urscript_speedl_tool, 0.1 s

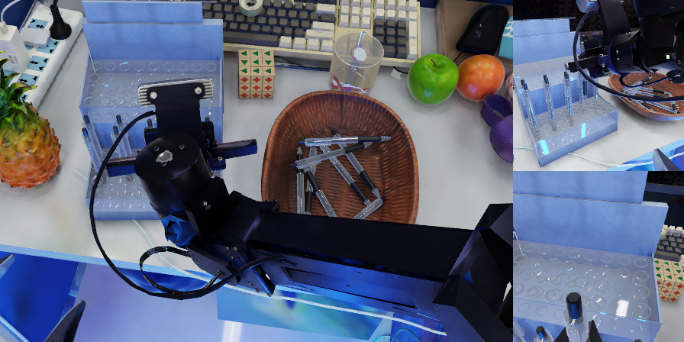R -77 548 435, -19 26 95, 98 0 20, 9. L -195 539 211, 52 2 85, 85 1 -52, 88. Camera 724, 3 83 55, 100 -4 0

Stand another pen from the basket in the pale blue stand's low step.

speedl(in_tool([-0.037, -0.002, 0.014, 0.00, -0.03, -0.01]), a=5) # right
rq_move(255) # right
speedl(in_tool([0.000, 0.000, 0.000, 0.00, 0.00, 0.00]), a=5) # left
rq_move(0) # left
